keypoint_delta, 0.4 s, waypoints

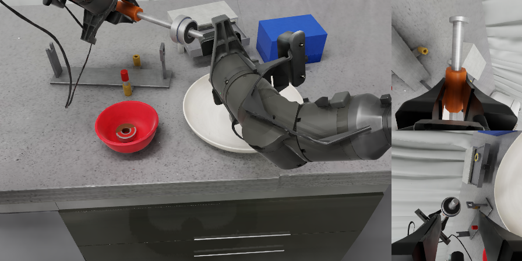R 23 322 468, -26 20 94, 19 97 -15, 53. L -132 332 630, 40 70 59, 40 -71 58, 24. Camera 480, -2 72 69, 100 2 0

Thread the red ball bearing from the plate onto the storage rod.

R529510495461532483503507495 L502500499493517485512483513
